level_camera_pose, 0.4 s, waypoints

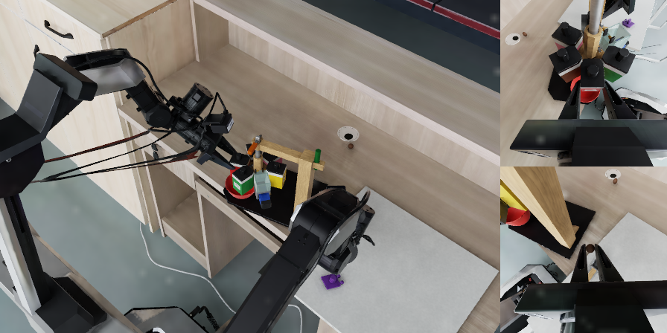R 187 993 714, -3 52 85, 100 1 3, 14. L -41 938 837, 77 57 -27, -31 -2 -95, 34. Camera 1073, 0 75 66, 100 0 0
R547748428497552585600501503014 L490735459577557473469498405034

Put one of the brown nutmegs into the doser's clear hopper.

R521729420488555582599500514008 L490735459577557473469498405000
